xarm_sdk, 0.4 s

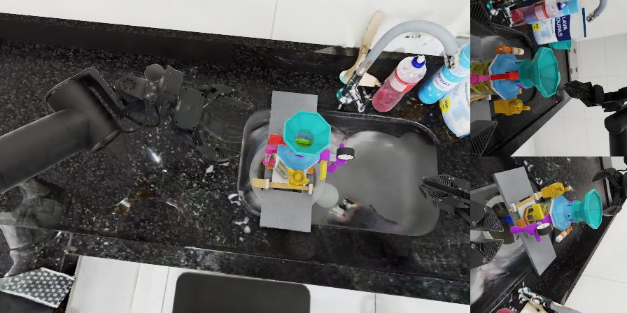R 359 -310 210, 42 71 -57, 86 -50 1, 10. L 430 47 216, -8 -95 -32, -99 11 -7, 100. Camera 160 48 884, 31 4 -95, 12 -99 0
right.set_servo_cartesian([358.9, -310.4, 210.4, 179.3, -55.4, 60.4])
right.set_gripper_position(82)
left.set_servo_cartesian([429.7, 47.5, 215.7, -167.8, -71.1, -107.7])
left.set_gripper_position(825)

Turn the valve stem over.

right.set_servo_cartesian([358.9, -310.1, 210.5, 179.3, -55.3, 60.4])
right.set_gripper_position(81)
left.set_servo_cartesian([429.5, 52.3, 203.6, -177.9, -75.0, -93.3])
left.set_gripper_position(827)
